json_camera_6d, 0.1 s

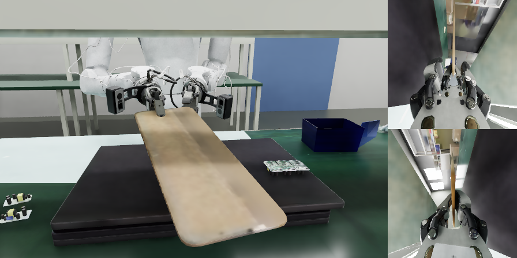R -80 -31 625, 32 47 -82, -7 88 48, 5. L -20 -47 669, -13 47 -87, 7 -88 -48, 40. Camera 353, 0 -95 -31
{"right": {"position": [-0.080, -0.031, 0.625], "rotation": [-0.945, 0.098, -0.313, -0.067, 0.876, 0.478], "gripper": 0.005}, "left": {"position": [-0.020, -0.047, 0.669], "rotation": [0.989, 0.125, -0.081, 0.071, -0.875, -0.478], "gripper": 0.040}}

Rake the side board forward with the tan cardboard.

{"right": {"position": [-0.080, -0.031, 0.625], "rotation": [-0.945, 0.097, -0.313, -0.069, 0.875, 0.479], "gripper": 0.000}, "left": {"position": [-0.023, -0.039, 0.650], "rotation": [0.989, 0.125, -0.081, 0.071, -0.876, -0.478], "gripper": 0.000}}
